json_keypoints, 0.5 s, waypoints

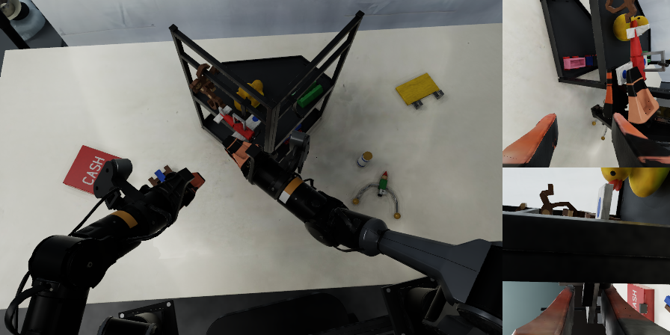R 326 79 247, 71 69 -11, -4 -12 -99, 25. L 240 158 279, 53 -50 -69, 35 -61 71, 46. Camera 73 59 874, 31 -2 -95, -8 -100 -1
{"right": {"points": [240.6, -3.7, 260.9, 327.2, 82.0, 269.8, 325.5, 76.4, 224.9]}, "left": {"points": [176.5, 217.2, 361.2, 251.7, 137.7, 302.0, 228.3, 177.8, 255.1]}}

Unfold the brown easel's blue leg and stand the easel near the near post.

{"right": {"points": [202.4, -42.5, 266.2, 289.0, 43.2, 275.0, 287.2, 37.5, 229.6]}, "left": {"points": [176.5, 217.3, 361.3, 251.7, 137.8, 302.1, 228.4, 177.7, 255.3]}}
